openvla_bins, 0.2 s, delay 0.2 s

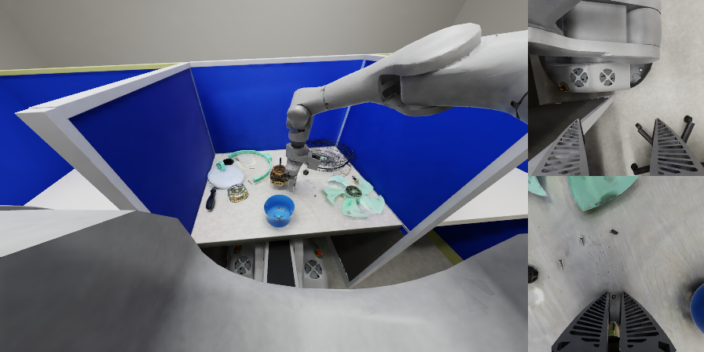R 139 58 742, 3 75 66, -38 62 -69, 18. L -228 430 482, 4 63 77, -6 77 -63, 119. Base. Head 4 42. Camera 556, -3 -75 -66

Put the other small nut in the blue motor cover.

128 128 129 128 128 128 39 128 128 128 128 128 128 252 128 128 128 128 128
